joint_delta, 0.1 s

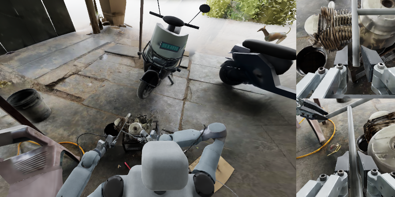R joints -150 -53 97 125 94 -3 21, 386 160 484, 35 82 -46, 89 -44 -9, 13. L joints 138 -33 -93 -136 -62 27 12, 386 311 482, 77 -33 -55, -44 -90 -8, 19. Camera -104 64 1456, 70 -2 -71, -2 -100 1

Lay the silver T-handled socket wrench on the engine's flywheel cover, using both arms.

R500498501499499501498487 L501492491496499506507508
